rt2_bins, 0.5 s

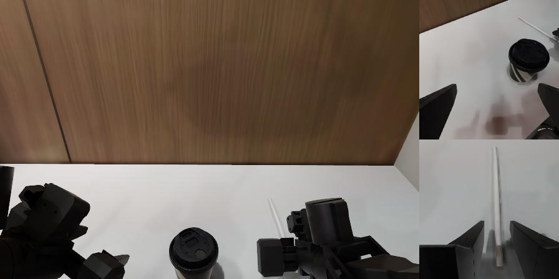R 408 -174 40, 73 5 -68, 6 -100 -2, 26. L 310 168 181, 66 -43 -61, -56 -83 -1, 85. Camera 35 30 541, 84 -5 -53, -3 -100 4

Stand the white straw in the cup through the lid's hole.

0 134 128 123 128 128 128 180 128 128 128 128 128 128 0
